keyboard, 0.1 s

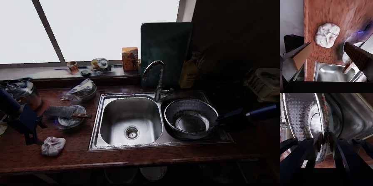R 396 619 397, -35 88 32, 64 48 -60, 16. L -448 558 313, 0 100 5, -27 -5 96, 74. Base. Camera 674, 0 68 73, 100 1 0

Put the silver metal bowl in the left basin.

R> r6 s2 q1 x16
